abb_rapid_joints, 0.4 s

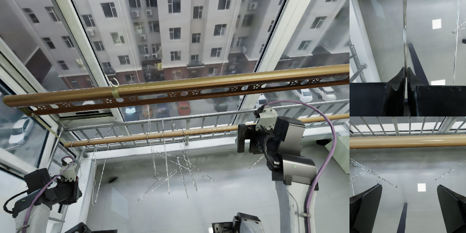R joints -16 58 74 -52 -14 -10, 271 -348 306, 82 2 -57, 2 -100 -1, 87. L joints 30 51 36 -51 18 31, 173 366 98, 50 -8 -86, -10 -99 4, 2. Camera -41 -64 859, 63 -1 -78, -5 -100 -3
T_ROB_R: MoveAbsJ [-15.7,57.6,73.8,-52.3,-14.1,-9.5], vmax, fine, tool0;
T_ROB_R: g_MoveTo 87.0;
T_ROB_L: MoveAbsJ [29.6,51.1,36.5,-51.0,18.4,30.8], vmax, fine, tool0;
T_ROB_L: g_MoveTo 2.3;

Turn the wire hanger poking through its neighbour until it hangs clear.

T_ROB_L: MoveAbsJ [28.6,50.0,35.4,-47.9,16.9,28.4], vmax, fine, tool0;
T_ROB_L: g_MoveTo 0.0;
